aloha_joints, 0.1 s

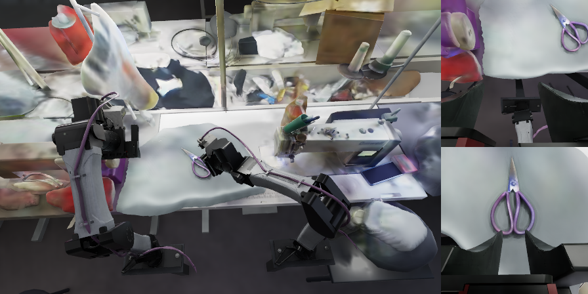R joints 47 95 65 -6 1 1, 319 54 138, 57 57 -59, 71 -70 0, 37. L joints 11 86 111 -87 6 10, 275 325 313, 49 -1 -87, -1 -100 1, 87. Camera -108 10 932, 54 0 -84, -4 -100 -3
[0.200, 1.493, 1.942, -1.526, 0.107, 0.181, 1.00, 0.813, 1.659, 1.131, -0.099, 0.019, 0.011, 0.42]

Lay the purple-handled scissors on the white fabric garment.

[0.200, 1.493, 1.942, -1.526, 0.107, 0.181, 1.00, 0.817, 1.631, 1.162, -0.122, 0.023, 0.013, 0.42]
